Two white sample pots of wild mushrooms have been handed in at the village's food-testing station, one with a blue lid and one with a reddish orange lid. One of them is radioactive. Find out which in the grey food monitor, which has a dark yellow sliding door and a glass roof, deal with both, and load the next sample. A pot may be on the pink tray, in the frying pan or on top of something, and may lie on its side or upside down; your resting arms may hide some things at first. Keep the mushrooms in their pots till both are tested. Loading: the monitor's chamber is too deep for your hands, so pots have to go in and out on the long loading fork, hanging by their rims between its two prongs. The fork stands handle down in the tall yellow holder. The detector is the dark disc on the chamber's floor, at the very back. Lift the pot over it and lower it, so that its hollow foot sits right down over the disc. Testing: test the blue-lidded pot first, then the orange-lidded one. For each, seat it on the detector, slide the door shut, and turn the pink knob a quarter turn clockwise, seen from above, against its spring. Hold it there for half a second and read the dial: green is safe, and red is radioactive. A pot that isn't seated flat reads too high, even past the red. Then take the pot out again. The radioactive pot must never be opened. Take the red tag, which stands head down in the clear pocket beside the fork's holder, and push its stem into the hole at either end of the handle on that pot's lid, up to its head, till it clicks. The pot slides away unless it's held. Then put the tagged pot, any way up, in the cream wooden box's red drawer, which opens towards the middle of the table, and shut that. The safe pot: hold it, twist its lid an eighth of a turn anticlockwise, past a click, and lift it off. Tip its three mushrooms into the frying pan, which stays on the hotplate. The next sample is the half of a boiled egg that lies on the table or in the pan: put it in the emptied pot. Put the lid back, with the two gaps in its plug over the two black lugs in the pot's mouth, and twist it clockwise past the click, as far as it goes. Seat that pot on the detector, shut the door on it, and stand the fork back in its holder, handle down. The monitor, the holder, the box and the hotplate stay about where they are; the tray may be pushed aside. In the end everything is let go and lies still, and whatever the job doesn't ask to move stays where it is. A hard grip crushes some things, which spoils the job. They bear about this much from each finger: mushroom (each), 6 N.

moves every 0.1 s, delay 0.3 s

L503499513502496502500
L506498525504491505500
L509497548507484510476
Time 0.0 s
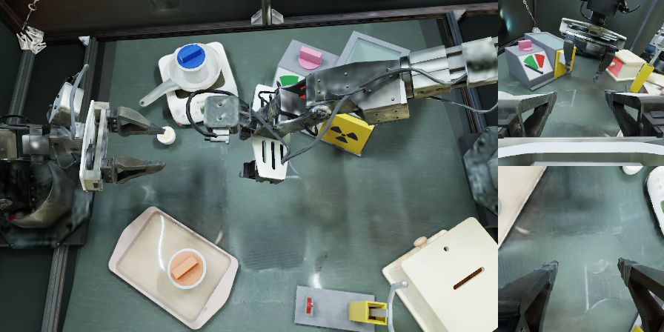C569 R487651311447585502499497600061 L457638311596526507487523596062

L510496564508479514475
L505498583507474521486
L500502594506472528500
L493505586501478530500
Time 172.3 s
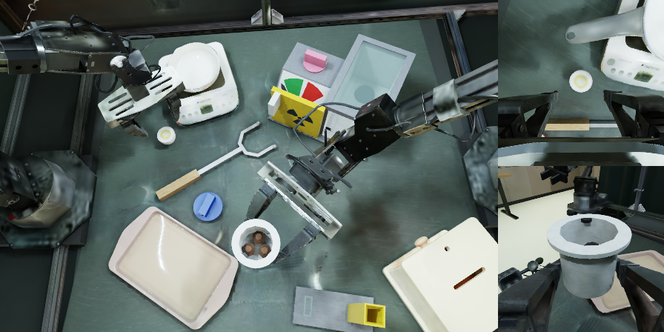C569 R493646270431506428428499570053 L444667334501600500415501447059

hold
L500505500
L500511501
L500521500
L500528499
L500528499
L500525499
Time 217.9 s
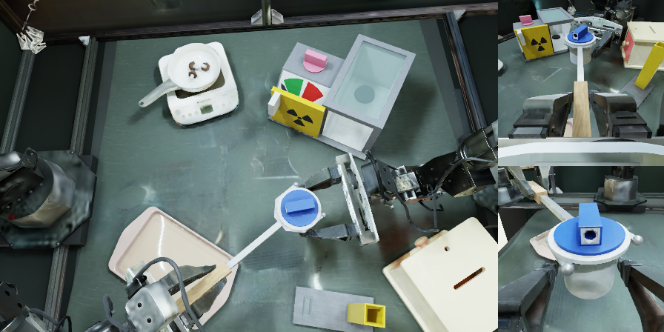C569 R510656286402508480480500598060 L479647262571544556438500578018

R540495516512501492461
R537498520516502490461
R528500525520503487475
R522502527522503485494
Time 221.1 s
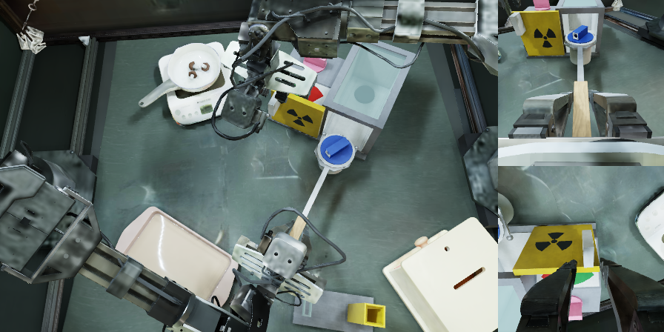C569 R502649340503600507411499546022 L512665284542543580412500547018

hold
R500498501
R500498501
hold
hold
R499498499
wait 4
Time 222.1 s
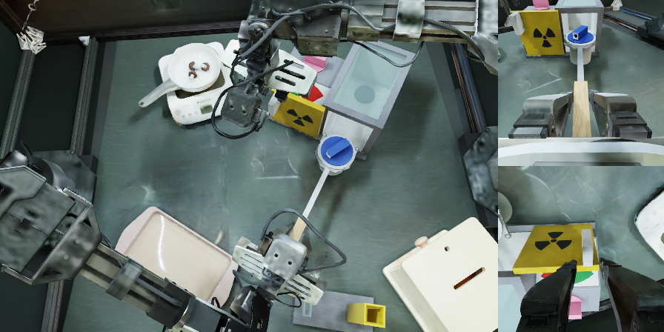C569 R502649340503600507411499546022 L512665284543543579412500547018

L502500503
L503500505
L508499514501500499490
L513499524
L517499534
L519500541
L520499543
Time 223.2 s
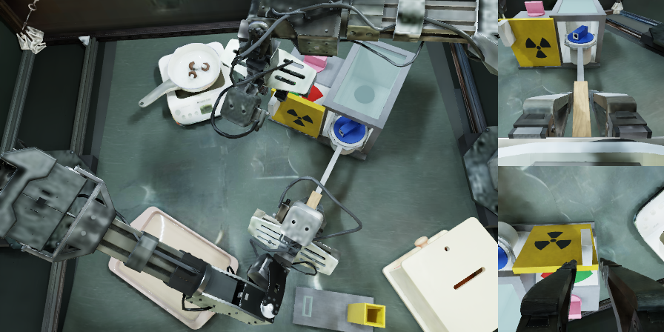C569 R502649340502600507411499546022 L518665295543543579412500548018

L520494537
L518495535
L517497533
L515499529
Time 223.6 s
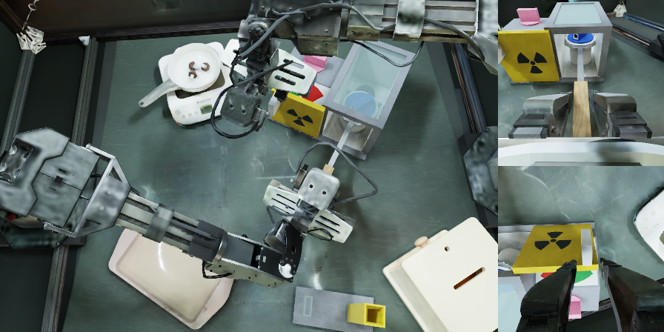C569 R502649340502600507411499546022 L525665309543543579412500548018

L514501526
L511500520
L508500516
L505497510
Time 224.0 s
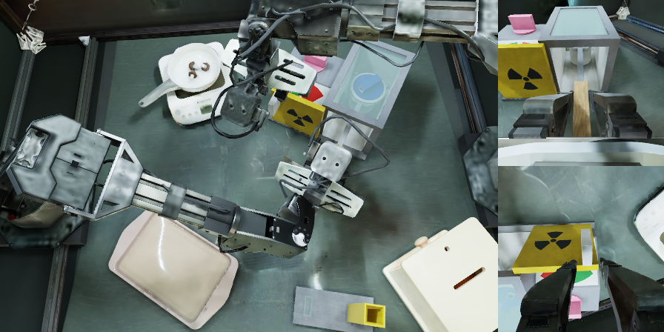C569 R502649340502600507411499546022 L530665319543543579412500548018

L503497506
L503496504
L502497504
L502496504
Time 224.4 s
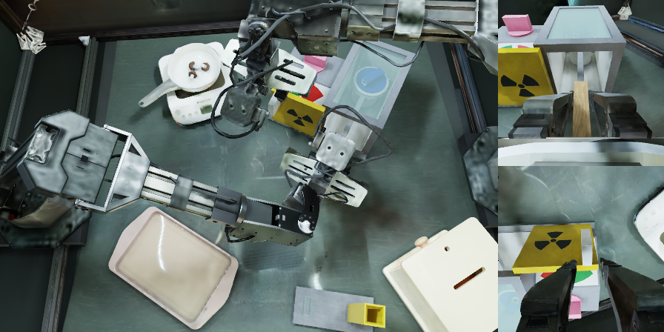C569 R502649340502600507411499546022 L532666322543544579412500548018

L502496504
L502497504
L501497505
L501498503
hold
L500498499
hold
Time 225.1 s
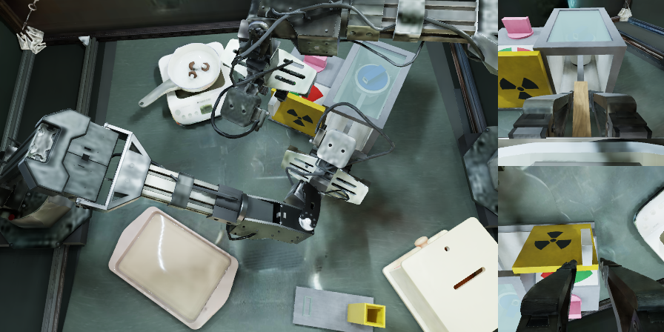C569 R502649341502600507411499546022 L533665324543543579412500547018

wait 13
L500501501
L500503500
L501503501501500499490
L501504501
L500505501
L499506501
L499506501
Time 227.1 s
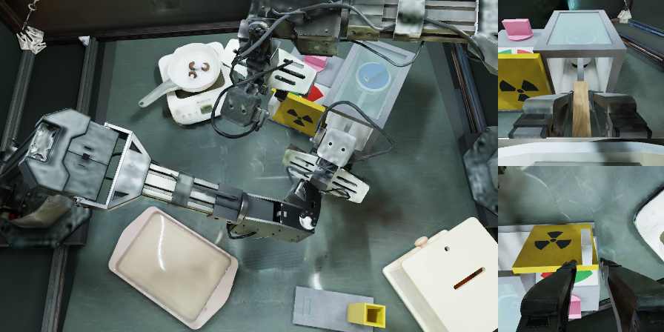C569 R502649341502600507411499546022 L533665324543542580412500548018

L500506500
L499511501
L499513500
L499516501
L500517500
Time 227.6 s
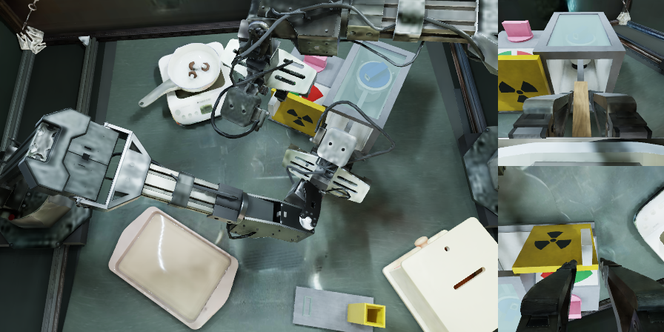C569 R502649341502600507411499546022 L533665324544542580412501548018

L499519500
L499521500
L499517500
L498513501
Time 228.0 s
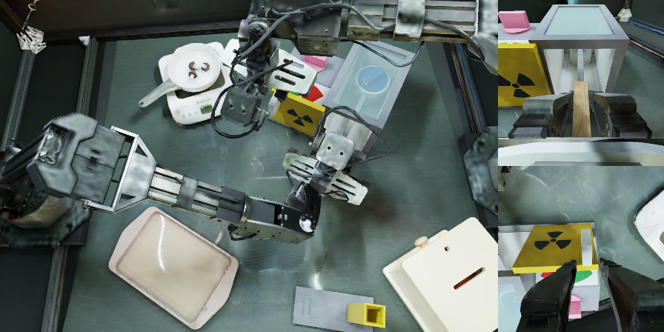C569 R502649341502600507411499546022 L533669324544541580412501548018

L498508500
L499507501
L497507498
L497506496
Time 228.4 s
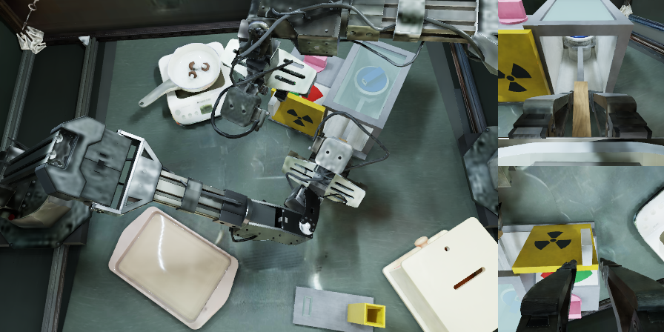C569 R502649341502600507411499546022 L533672324544541580412501548018

L491505487
L486504479
L482502468
L480498462
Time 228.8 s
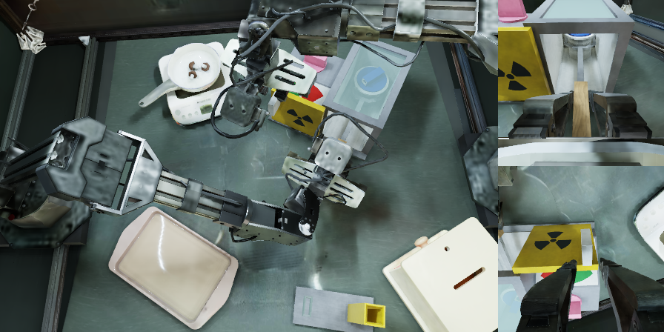C569 R502649340502600507411499546022 L533673324544541580412501548018

L477493456
L474492454
L472491450
L470492449
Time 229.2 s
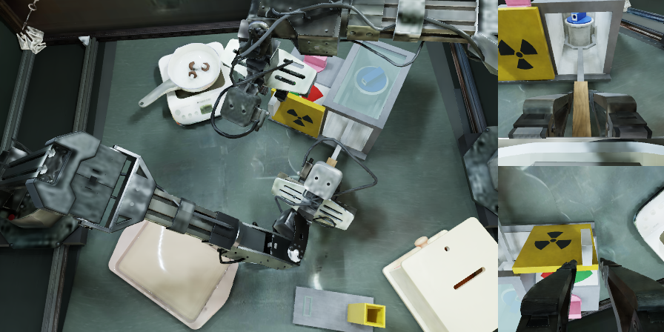C569 R502649340502600507411499546022 L528675315543541580412499548018

L469493449
L469492449
L473494459
L479495468
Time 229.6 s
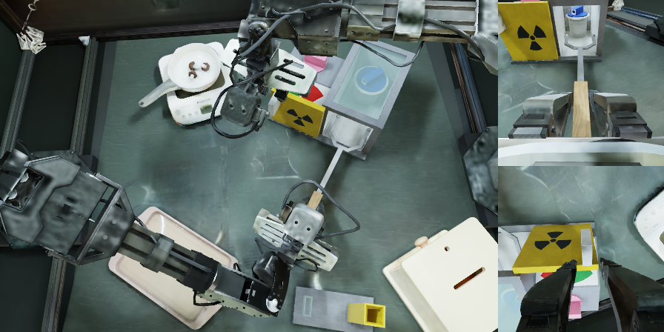C569 R502649340502600507411499546022 L519674295544541580413499548018

L488495484
L495494495
L499495501
L500495501498498499490
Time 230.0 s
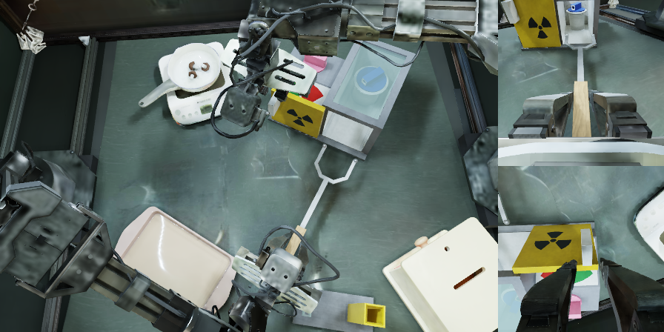C569 R502649340502600507411499546022 L511673280545541580413499549018

L500495500
L500495501
L501495501
L501497501
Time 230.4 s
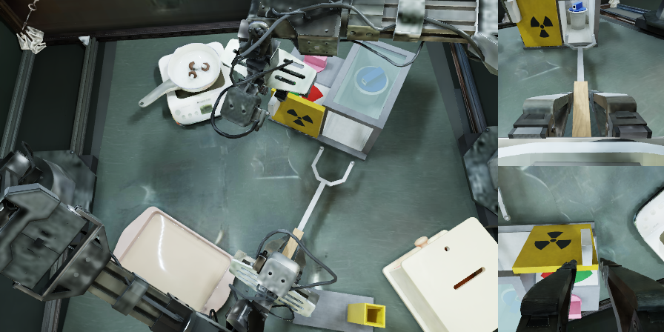C569 R502649340502600507411499546022 L510673280544541580413498549018

L501498501
L501499502
hold
hold
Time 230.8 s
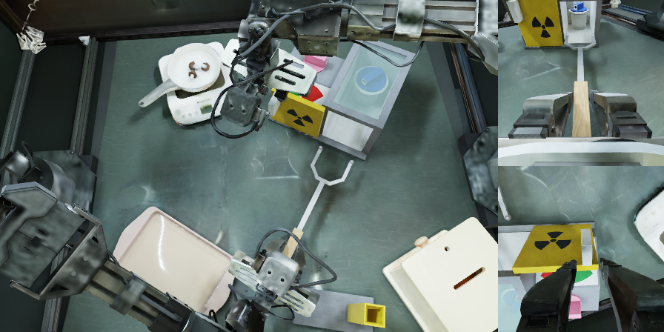C569 R502649340502600507411499546022 L510672279544541580412500548018

hold
hold
hold
R500504500
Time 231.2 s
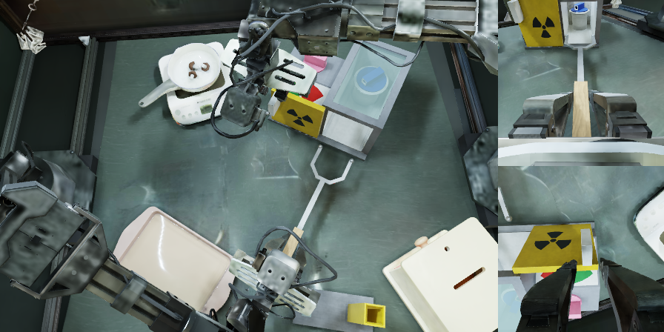C569 R502649340502600507411499546022 L510672280543541580412500548018

R501508501
R501516501
R502523502
R506526499
R510526497
R524519490
R536510481
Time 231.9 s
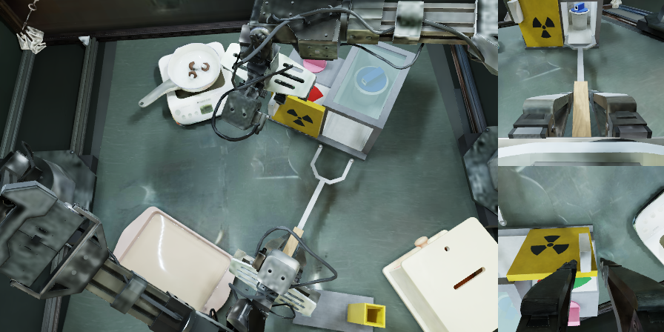C569 R501651341501600507411497546022 L510672280543541580412500548018

R545505476
R548505472
R544505475
R539506477
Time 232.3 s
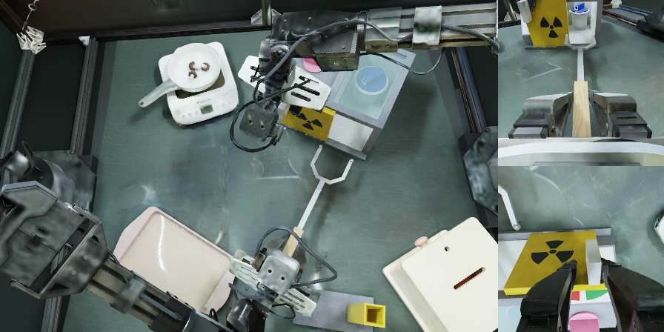C569 R510657337501600507411498546022 L510672280543541580412500548018

R529506484
R521507488500499497500
R513508493500499497500
R509507495500500497500
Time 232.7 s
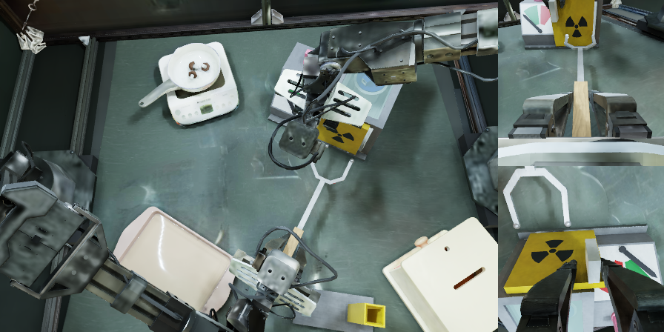C569 R523657331500600507411497546022 L510672280543541580412500548018

R501498497
R496489497499501497500
R490475489499505498500 L498500500
R484467479498510500500 L496499501500501500490
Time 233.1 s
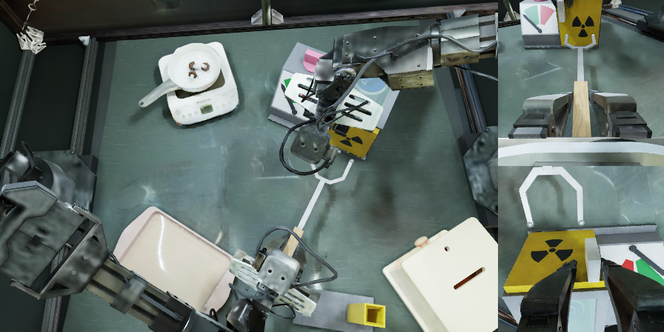C569 R526656329500600508411497546023 L510672280543541580412500548018

R478466463497516501508 L483496504503504498490
R473467452496521501508 L469495507505506497490
R471472444496523501505 L457493509508510495490
R469477442496524500500 L450492508510513494490
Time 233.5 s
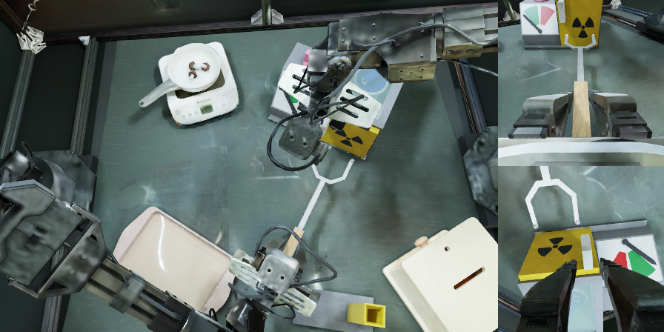C569 R523646324501600507416497554024 L509671280544541580412501548018

R473489450496520500500 L451489511514516492490
R478500459497517500500 L455485514517519490490
R485508475498511499500 L476479513521523487490
R491513485499506498500 L495475509523526485490
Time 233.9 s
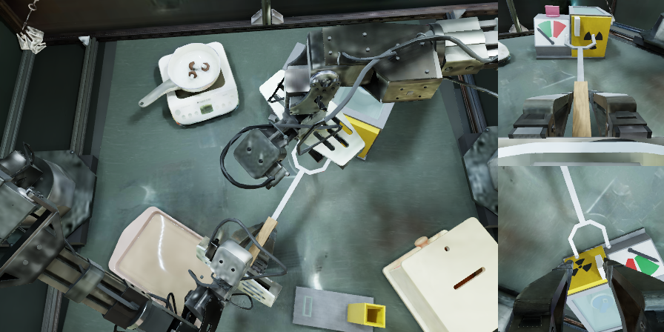C569 R514633306498600503436497577030 L496666284555530578418506557018

R494511493 L507480504520524488490
R496510496 L512488501517519491490
R497509497 L507497502511511496490
R497509498 L500505503507504500490
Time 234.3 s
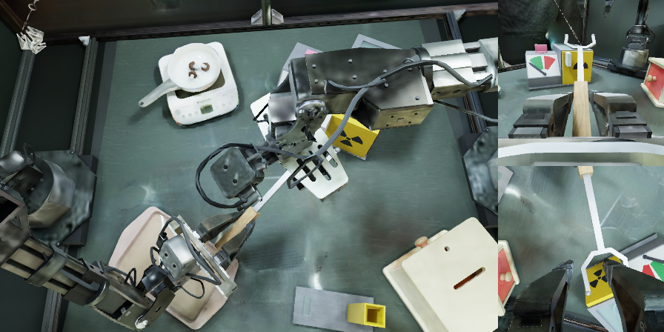C569 R510632297498600501447498585030 L491657287578502562438506578018

R497510498 L496512503504501503490
R497509498 L494513503504500503490
R498507498 L494513503504500504490
R498504498 L494514504504500504490
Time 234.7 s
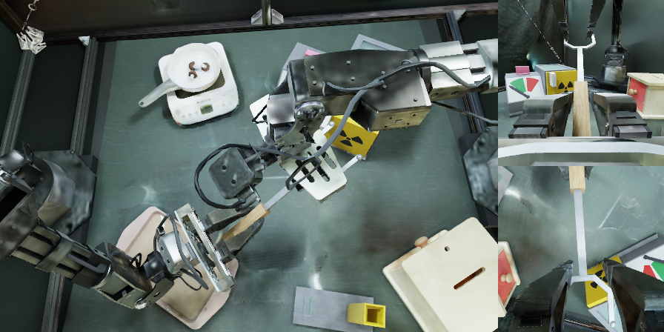C569 R510633297498600501447498585030 L495651287585490551449504586018

R499501499 L496510502502500503490
L497506501
L498503500
L499502501
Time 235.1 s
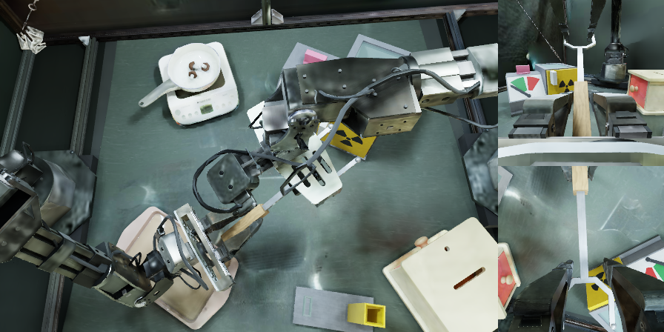C569 R509635296499600501447499585030 L494653287586490551449501586018

hold
hold
hold
R500506500
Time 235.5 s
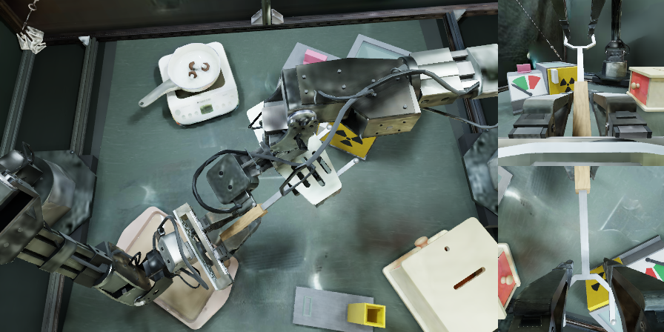C569 R509635296499600501447499585030 L494654287586491551449500586018

R500510499
R501521499
R504529499
R504529499501499499500
R504525498
R504517498
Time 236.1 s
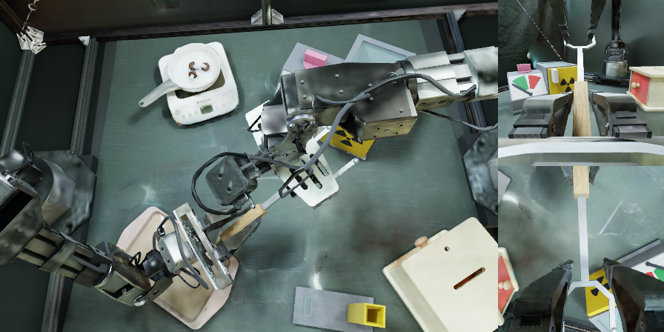C569 R508637296498600501447498585030 L493654288586491551449500586018

R504511499
R504507499
R504506499
R504505499
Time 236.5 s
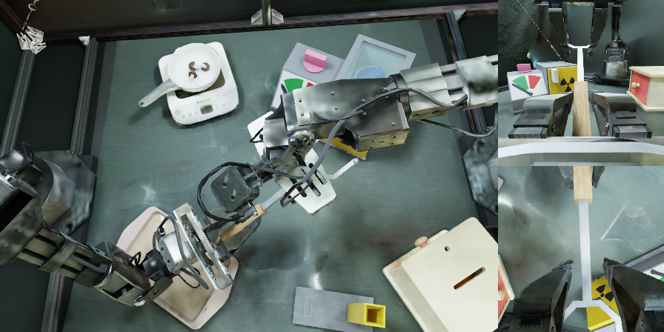C569 R508644296497600501447498585030 L493655288586491551449500586018

R504505499
R503504499500500498470
R502502500500500499470
R501501500500500499483
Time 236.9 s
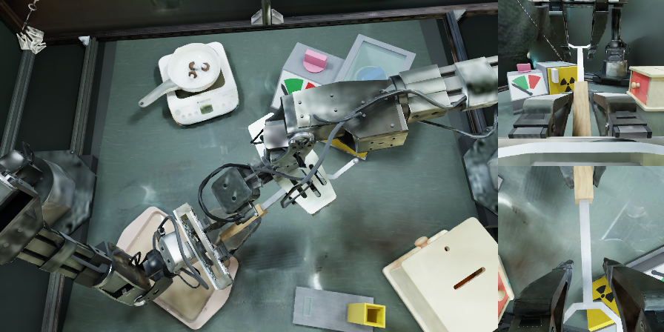C569 R509645296498600501447498585030 L493655288586491551449500586018

R501501500500500499491
R501501500500500500491
R501500500500500500491
L500500499501500500522
